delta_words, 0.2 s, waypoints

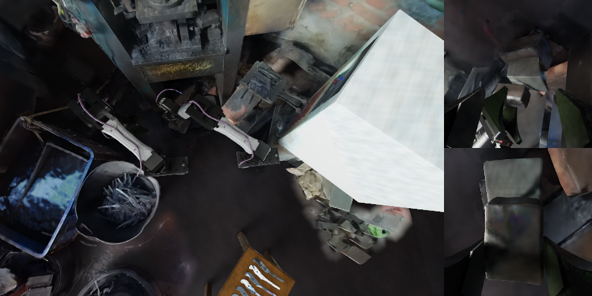R -247 1099 403, -43 85 30, 53 -3 85, 62. L -436 1045 327, 30 95 -9, -55 25 80, 86. Camera 1323, 4 98 18, 100 -4 0

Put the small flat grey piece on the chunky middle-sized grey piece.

R left 10 up 10 away 8 tipaway 2 cw 1 tipleft 2 close 41 L right 0 open 1
